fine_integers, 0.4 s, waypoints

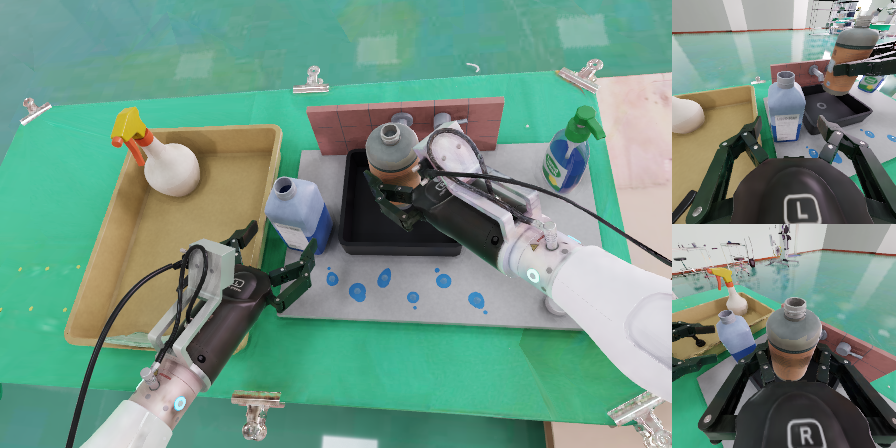R 503 67 161, 67 65 -35, 70 -72 0, 66. L 414 214 116, 90 -26 -34, -27 -96 2, 93. Camera 142 -2 700, 43 22 -88, 11 -98 -19
50308,6661,16140,-21145,-8594,-14646,6617,41356,21416,11614,24227,-3224,16888,9288

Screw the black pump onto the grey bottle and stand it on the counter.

50424,6576,16148,-21145,-8597,-14644,2538,38956,23606,12288,24452,-5132,12727,9328
